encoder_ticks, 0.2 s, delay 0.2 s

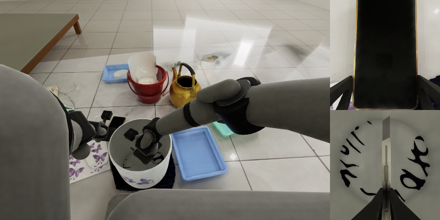R joints -58 -23 -121 -45 107 26 12, 402 139 112, 16 19 -97, 82 -57 2, 9. L joints -35 19 -45 -21 48 11 -15, 551 340 47, 50 -6 -87, -11 -99 1, 78. Torso joints 22. Base. Camera 64 63 753, 69 0 -72, 1 -100 2
1393,1786,668,1539,3261,2348,2190,9,1655,2264,1539,1815,2589,2178,1873,78,22,0,0,2048

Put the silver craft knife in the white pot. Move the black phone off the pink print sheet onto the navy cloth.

1525,1736,684,1698,3162,2409,2148,0,1747,2273,1802,1706,2336,2241,1879,37,22,0,0,2048
